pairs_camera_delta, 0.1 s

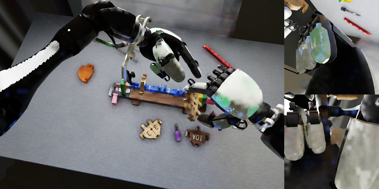R 137 21 569, -81 25 53, 41 89 21, 66, tips 37 120 70, 41 30 81, 24 77 -1, 40 74 -13, 55 71 -26. L 109 -44 538, 71 58 -39, 55 -12 83, 88, tips 14 -131 84, 17 -18 93, 15 -74 14, 32 -73 3, 49 -72 -7. Camera 750, 0 -40 -92

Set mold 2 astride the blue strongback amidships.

R: position x=+0 y=+0 z=+0 grip=-44 thumb thumb_x=+0 thumb_y=+0 thumb_z=+0 index index_x=+0 index_y=+0 index_z=+0 ring ring_x=+0 ring_y=+0 ring_z=+0 | L: position x=-1 y=-1 z=+7 rotation rx=+13.3 ry=-0.2 rz=+5.6 grip=-2 thumb thumb_x=+0 thumb_y=+0 thumb_z=+0 index index_x=+0 index_y=-1 index_z=+0 ring ring_x=+0 ring_y=+0 ring_z=+0
